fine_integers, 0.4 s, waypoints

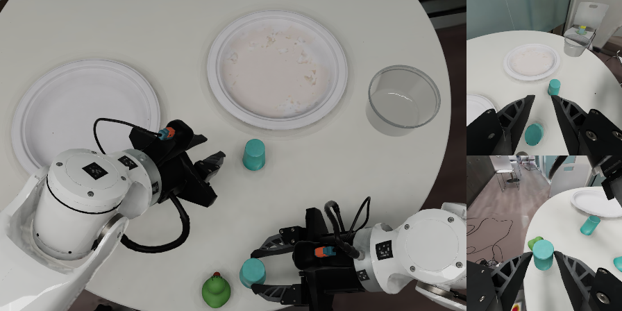R 241 -41 87, 24 72 -65, 94 -33 -2, 34. L 433 -32 117, 38 -63 -68, -86 -51 -1, 27. Camera 168 20 750, 35 -12 -93, -31 -95 0
24146,-4094,8701,-20197,-14247,-9209,3358,43261,-3228,11670,22247,-12753,9813,2672

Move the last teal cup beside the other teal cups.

25848,-4454,9208,-20232,-14278,-9437,12,43267,-3220,11682,22251,-12758,9814,2630
